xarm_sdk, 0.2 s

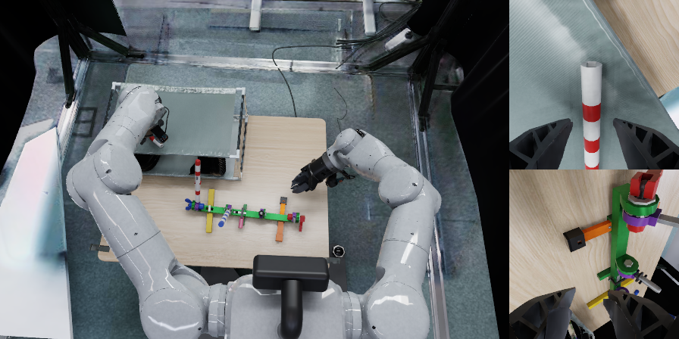R 422 -53 107, -29 65 -70, -85 15 50, 31. L 532 426 219, 16 20 -97, -80 60 -1, 37. Camera -23 53 1304, 38 2 -92, 5 -100 0
right.set_servo_cartesian([421.8, -53.2, 107.2, 144.7, 30.6, -120.1])
right.set_gripper_position(333)
left.set_servo_cartesian([532.4, 426.5, 219.0, -179.5, 14.6, -127.1])
left.set_gripper_position(397)

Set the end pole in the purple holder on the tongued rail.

right.set_servo_cartesian([422.0, -53.1, 107.3, 144.7, 30.6, -120.1])
right.set_gripper_position(343)
left.set_servo_cartesian([534.3, 427.3, 214.0, -179.4, 14.7, -127.2])
left.set_gripper_position(401)
